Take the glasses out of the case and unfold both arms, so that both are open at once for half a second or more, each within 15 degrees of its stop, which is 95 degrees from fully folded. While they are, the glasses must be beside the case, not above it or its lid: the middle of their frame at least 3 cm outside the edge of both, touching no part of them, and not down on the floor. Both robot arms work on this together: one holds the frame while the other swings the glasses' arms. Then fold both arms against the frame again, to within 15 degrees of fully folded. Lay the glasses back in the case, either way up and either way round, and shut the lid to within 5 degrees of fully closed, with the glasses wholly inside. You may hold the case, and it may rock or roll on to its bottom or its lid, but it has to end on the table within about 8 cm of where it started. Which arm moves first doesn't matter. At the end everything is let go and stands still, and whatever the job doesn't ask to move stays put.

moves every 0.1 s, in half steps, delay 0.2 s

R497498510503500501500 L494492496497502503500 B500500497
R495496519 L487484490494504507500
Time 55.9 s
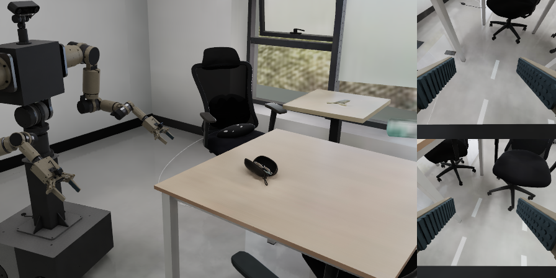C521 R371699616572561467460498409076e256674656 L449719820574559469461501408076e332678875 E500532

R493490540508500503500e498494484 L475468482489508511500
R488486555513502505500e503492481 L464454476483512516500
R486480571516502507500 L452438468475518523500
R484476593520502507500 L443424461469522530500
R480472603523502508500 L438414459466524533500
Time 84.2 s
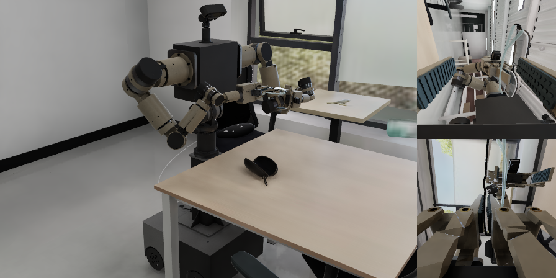C521 R570621739575500566504600495004e465666686 L581635734436483425512402513076e604668849 E500554

hold
L496500498
L492498494500496500500
L484498487500492500500
L477498485500490500500
L479496484500494500500
L481496484
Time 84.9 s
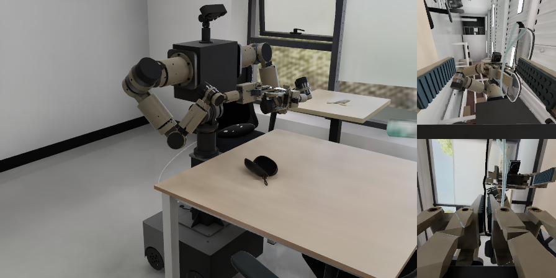C521 R570621739575500566504600495004e465666685 L578634732440483422511401513076e602669848 E500554

L486496483
L487496482
L489496484
L488498486
L492508491
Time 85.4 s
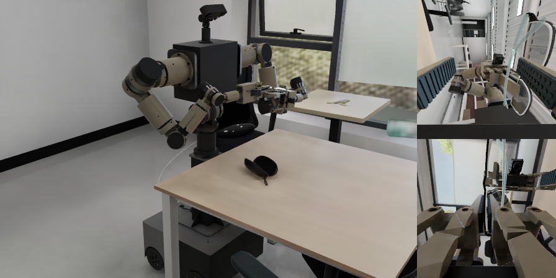C521 R570621739575500566504600495004e465666685 L575633728440483422511401513076e599670846 E500554

L496518495
L496530498
L496540498e492506512
L499546498e489506512
L502552499
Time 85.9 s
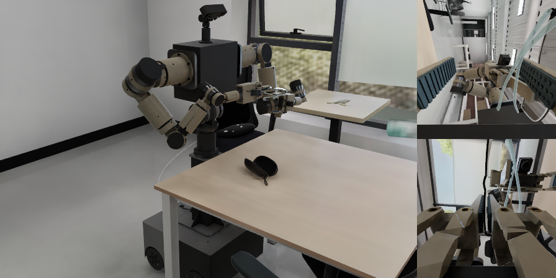C521 R570621739575500566504600495004e465666685 L573639726440483422511402514076e597671845 E500554

L509546495500496500500
L513540491
L521526485500496500500
L530510477500492500500
L530502477500492500500
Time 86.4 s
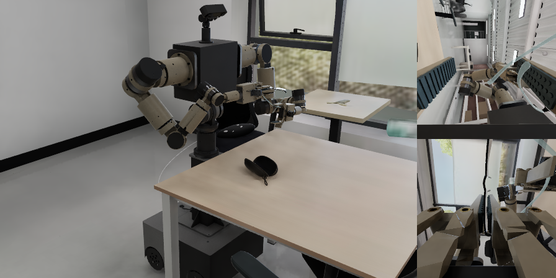C521 R570621739575500566504600495004e465666685 L576651724442483420511401513076e594672845 E500554

L529500478499494498500
L521500485
L515500490500496500500
L509500495
hold
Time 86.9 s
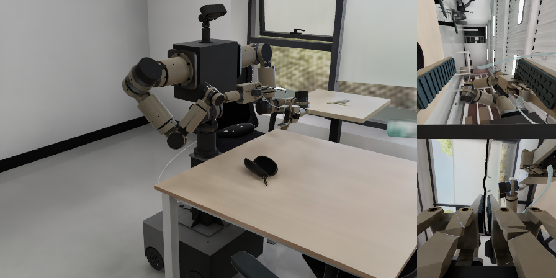C521 R570621739575500566504600495004e465666685 L583651719447483417510401514076e595671842 E500554

hold
hold
L491500505500502500500
L485500510500504500500
L471500522500508500500
L458500531500510500500
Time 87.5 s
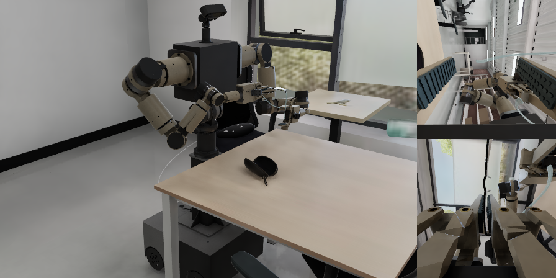C521 R570621739575500566504600495004e465666685 L582651719446483418510401514076e595671843 E500554

L451502534500510500500
L447502537500510500500
L449500539500512500500
L447500540500512500500
L455500533500510500500
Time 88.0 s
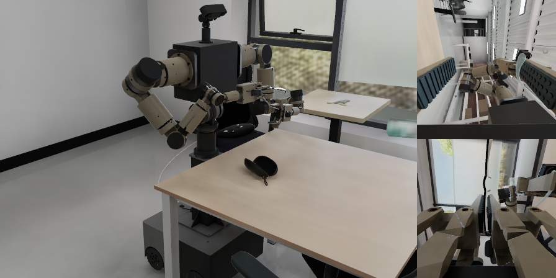C521 R570621739575500566504600495004e465666685 L569651728439483423511401513076e593674848 E500554

L458502531500510500500
L466502524500508500500
L473502521
L480500514500504500500
L487500509
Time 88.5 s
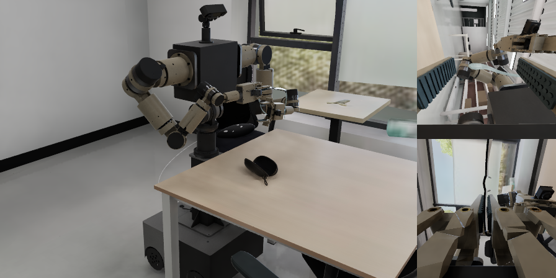C521 R570621739575500566504600495004e465666685 L557651737432483429512402512076e590675853 E500554

L495500504
hold
hold
hold
L509500508
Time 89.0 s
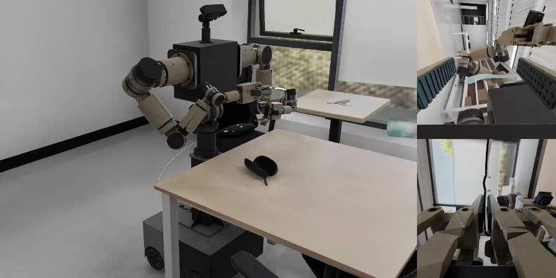C521 R570621739575500566504600495004e465666685 L556651738431483430512402512076e590676855 E500554

L519500516
L515500527
L507502536499502498500
L480502533500506500500
L458500525500510500500
L459500501500506500500
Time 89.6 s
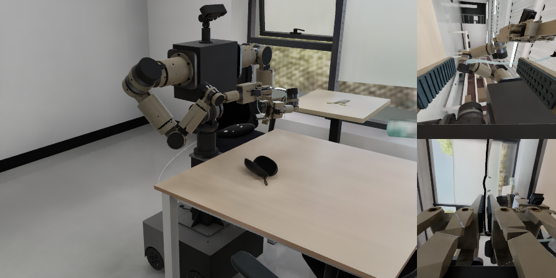C521 R570621739575500566504600495004e465666685 L558651745430483431513402512076e591675859 E500554

L469500476
L504496465500494500500
L536494459500490500500
L549488458500490500500
L553480460500488500500
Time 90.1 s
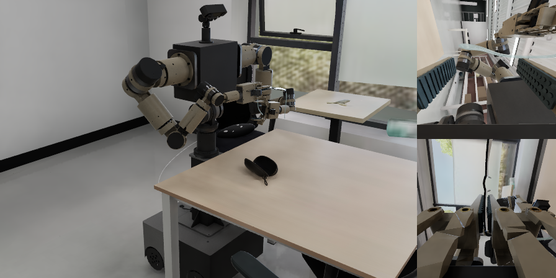C521 R570621739575500566504600495004e465666685 L553651741430483431513401512076e589676856 E500554

L548468464500490500500
L541460468500492500500
L530460477499494498500
L520462486499496498500
L512476492
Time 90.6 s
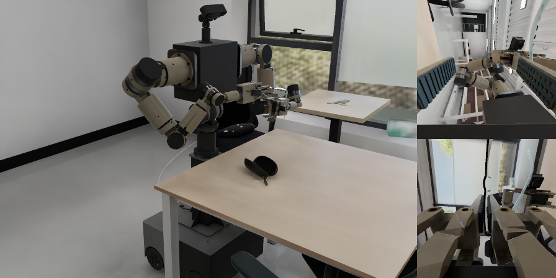C521 R570621739575500566504600495004e465666685 L566642731437483425511401513076e594673850 E500554

L504488499
L520510502500496500500
L537528503
L548538498500492500500e509498511
L557540493500490500500
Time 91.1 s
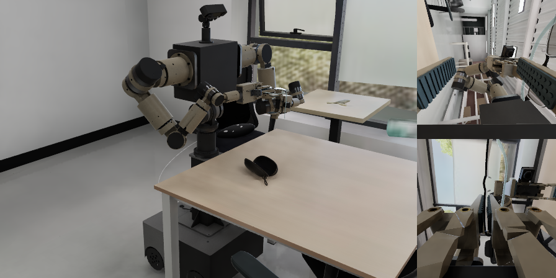C521 R570621739575500566504600495004e465666685 L572642730439483423511402513076e597672849 E500554

L563534475500488500500
L570524456500484500500
L559516449499486498500
L552514447499488498500
L516506457500494500500
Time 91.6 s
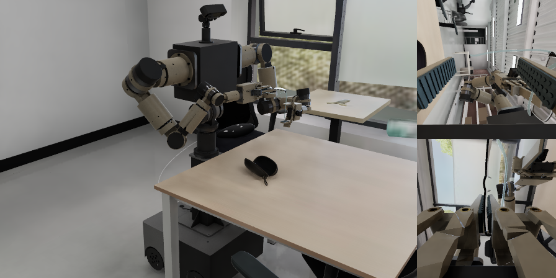C521 R570621739575500566504600495004e465666685 L587650723448483417510401514076e598671847 E500554

L484500463
L461498494500506500500
L447494524499510498500
L446490536500510500500
L448482537500512500500e484514521
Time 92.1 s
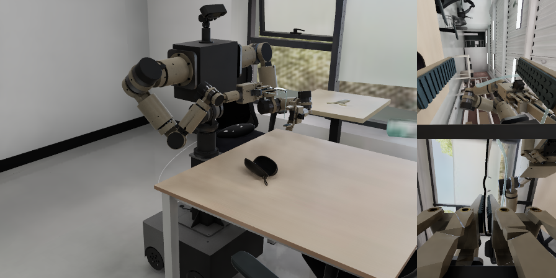C521 R570621739575500566504600495004e465666686 L584650717448483417509402515076e597670841 E500554

L450470537500512500500e489510518
L456460532500508500500
L469462522500506500500
L480466514
L491476508
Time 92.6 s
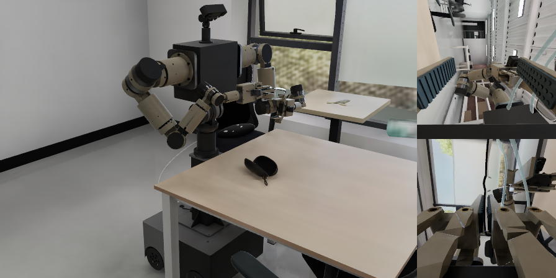C521 R570621739575500566504600495004e465666686 L573643725441483421511402514076e595672846 E500554

L497486503
L500492500
hold
hold
hold
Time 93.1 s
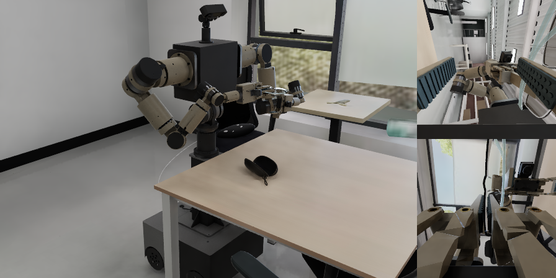C521 R570621739575500566504600495004e465666686 L571638727440483422511402514076e596672847 E500554

L502502506502502499460
L506502510502502499460
L514504517502500499460
L519506526502500499460
R498514491494504505497 L523512530503500497467
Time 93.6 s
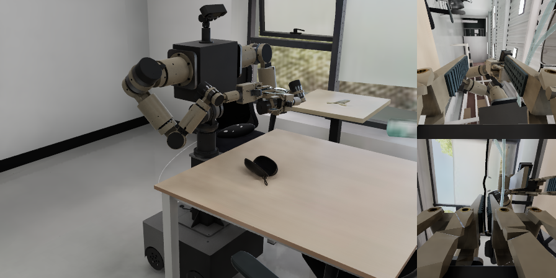C521 R570621739575500566504600495004e465666685 L572638728439484422510401513041e598671848 E500554

R493526482489506509497e493496477 L529518533505500496481
R488546471483510520497e495492467 L528528523506502489500
R486568456477514528497 L525538510507504484500
R483580446469518532497 L520550493510506478500
R479590442464520538497 L517558480512508471500
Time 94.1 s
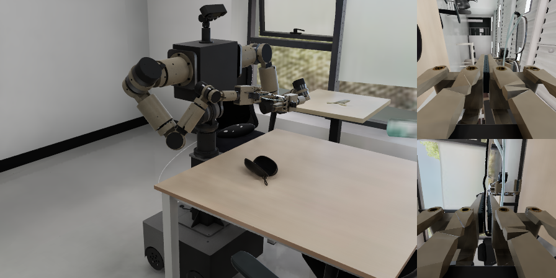C521 R568631733579520559488598482004e465664680 L579645736437492423503400507000e604668852 E500554

R479590439463522540497 L515564469514512467500
R479590439463522540497e540468492 L513570460515514466500
R478590440463520540497e541470502 L510570457514514464500
R479584442464520538497 L509568458514512464500
R482586445464520538497 L509570458516514463500
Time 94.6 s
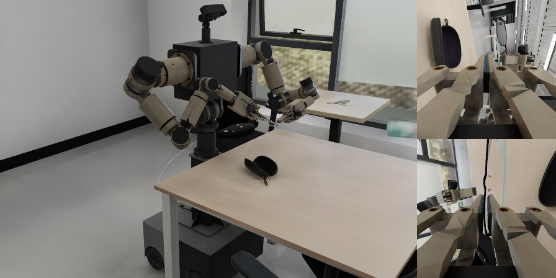C521 R562655717572562531451577459004e471658675 L583662728431520430476403495000e614660843 E500554

R485584455469516537497 L510568460514514464500
R492578470473510533497 L512566461513512466500
R499574480476506531497 L510564462514512467500
R502562490482504528497 L507554468512512474500
R505546503487502522497 L505540475509510479500
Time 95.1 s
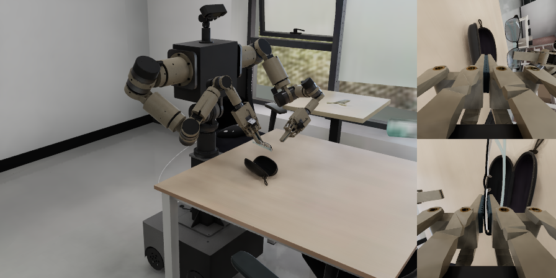C521 R559680705545589496422537450004e482650678 L586684717437555445442420486000e618647824 E500554

R505532503492500515497 L504528483505506485500
R504520502495498510497 L501516489502504490500
R501510502 L500508494
hold
hold
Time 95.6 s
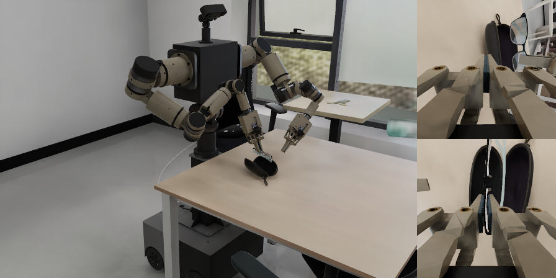C521 R560688705533594490418523448004e487646682 L587691713442565451432428485000e616640814 E500554

hold
R501506502501502502497
R503514503
R504528505504502502497
R505538506
R505540506503502503497
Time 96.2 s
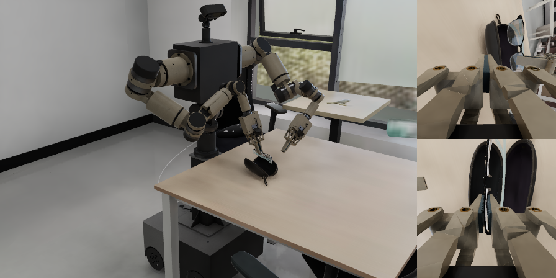C521 R560692706532594491417523449004e486647683 L587691713442565451432428486000e616640814 E500554

R507540505
R505536503
R503532503
R503524503e499498493
R503516500e502494490
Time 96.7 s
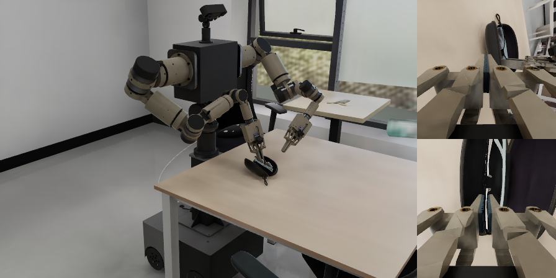C521 R562701707531595492416523450004e485649684 L587691713442565451432428486000e616640814 E500554

R502510496
R500508500
hold
hold
hold
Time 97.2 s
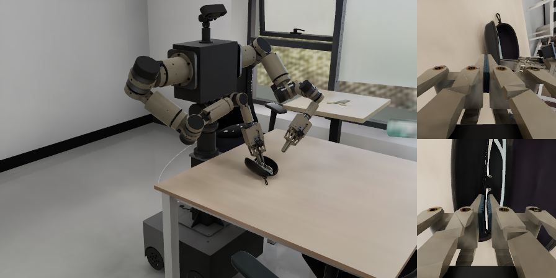C521 R562704707531595492416523450004e484649684 L587691713442565451432428486000e616640814 E500554

hold
R500500500500500500514
R500500500500500500510
R500500500500500500507
hold
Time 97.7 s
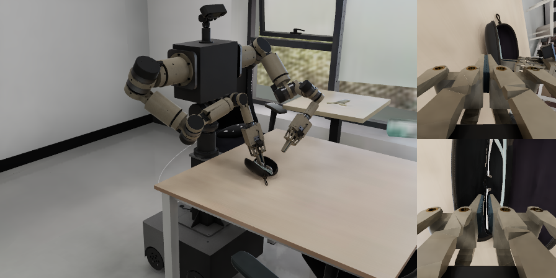C521 R562704707531595492416523450013e484649684 L587691713442565451432428486000e616640814 E500554

hold
hold
hold
R499500498
R495500497
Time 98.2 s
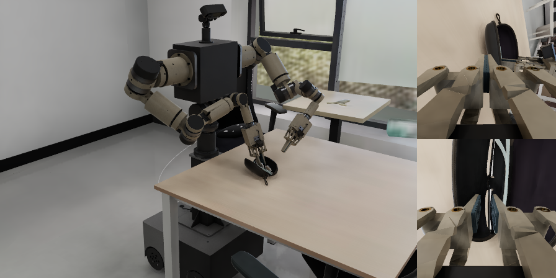C521 R562704707531595492416523450014e484649683 L587691713442565451432428486000e616640814 E500554

R492502497
R492496497
R490492498
R492482499
R490474501e507488486
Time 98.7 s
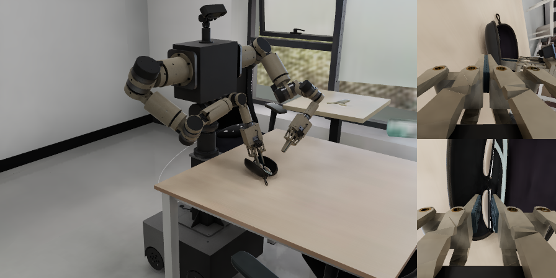C521 R561704707531595492416523450014e484649683 L587691713442565451432428486000e616640814 E500554

R491462502e511482488 L499502498
R490452501 L496504498
R490446498503498495500 L490510495
R489446491505498488500 L485516492
R485462473511494472500 L482520492
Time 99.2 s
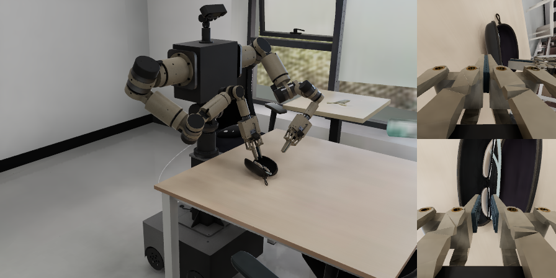C521 R558694707531595492417523450014e483648679 L587691712442565451432428486000e616640814 E500554

R483478459516490460500 L482520492
R470492449516492460500 L482520492
R462500446516492460500e340572463 L482520491
R447510450510496475500e357554483 L482520491
R437520457505500490500 L482520491
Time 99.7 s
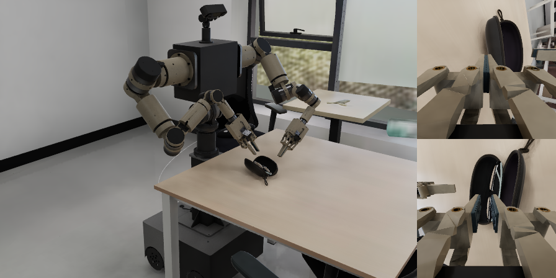C521 R553686698560580507433554449013e462658666 L582696710442565451432428486000e612641812 E500554

R451530471 L482520492
R465544480 L484520490
R481550490e453520525 L484518490
R493556495e465520533 L482518492
R498540501 L488514495
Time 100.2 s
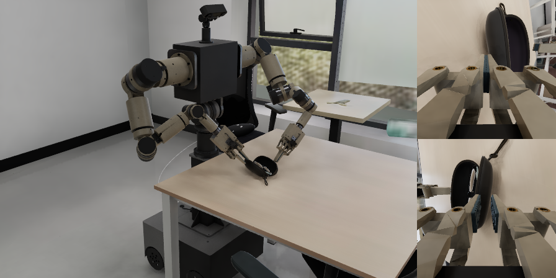C521 R541694689566574510439562450013e435666665 L578702707442565451432428486000e609642809 E500554

R497524500 L492508497
R498512501 L496504498
R498504501
hold
hold
